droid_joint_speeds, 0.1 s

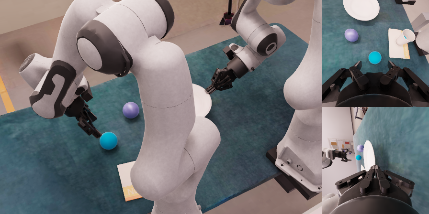R joints -8 16 -2 -151 77 120 -119, 368 -141 75, 7 84 -54, -5 -54 -84, 2. L joints 16 12 3 -137 -24 123 92, 393 315 104, -25 -43 -87, -96 22 17, 85. Camera -459 564 1118, 59 -35 -73, -51 -86 0

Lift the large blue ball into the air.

[-0.03, 0.00, -0.09, -0.02, -0.11, -0.06, -0.04, 1.00, -0.02, 0.08, -0.02, -0.05, -0.07, 0.14, 0.05, 0.00]
